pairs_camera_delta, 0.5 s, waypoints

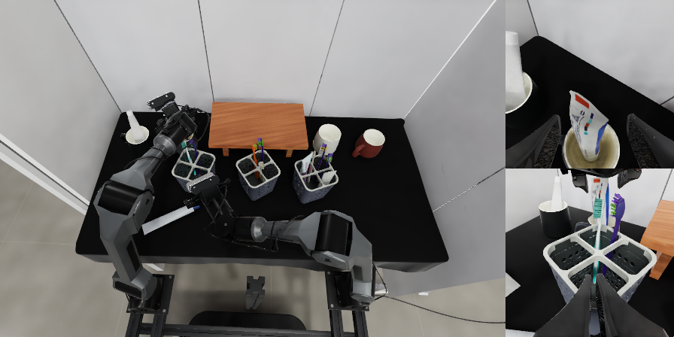R -162 32 821, -49 -54 68, 85 -44 27, 3. L -269 -170 913, -36 -25 90, 83 -52 19, 63. Camera 883, 2 -50 -87

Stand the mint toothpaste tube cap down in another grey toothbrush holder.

R: position x=+2 y=+11 z=+18 rotation rx=-0.6 ry=+0.3 rz=+0.5 grip=-1 | L: position x=-8 y=+0 z=+23 rotation rx=-0.7 ry=-0.5 rz=-0.2 grip=+1
